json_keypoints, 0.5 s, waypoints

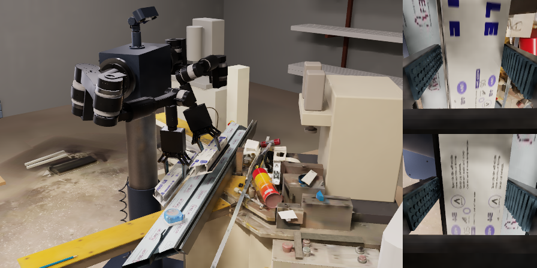R 231 -152 64, 0 10 -100, 100 5 1, 66. L 334 6 121, 39 2 -92, 92 6 39, 65. Camera 897 -1680 847, -32 88 -34, 94 34 0
{"right": {"points": [231.3, -163.8, 182.9, 188.5, -154.2, 63.2, 274.3, -149.5, 63.8]}, "left": {"points": [287.2, 3.7, 231.7, 373.1, 8.6, 138.0, 295.5, 3.2, 104.8]}}

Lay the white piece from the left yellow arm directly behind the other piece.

{"right": {"points": [230.6, -164.8, 183.2, 208.4, -153.9, 63.6, 253.3, -151.3, 63.9]}, "left": {"points": [287.8, -15.2, 225.7, 354.7, -11.8, 123.8, 314.9, -14.4, 106.9]}}
